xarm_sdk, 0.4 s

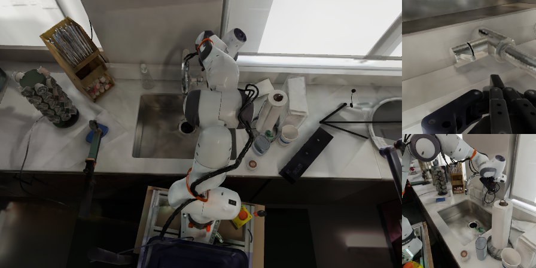R 712 124 199, 13 46 -88, -5 89 45, 0. Camera -188 -7 1278, 43 6 -90, 18 -98 2
arm.set_servo_cartesian([711.9, 123.6, 198.9, 152.8, 7.8, 179.2])
arm.set_gripper_position(0)

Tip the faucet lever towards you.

arm.set_servo_cartesian([720.3, 124.8, 190.7, 150.3, 8.1, 179.4])
arm.set_gripper_position(4)
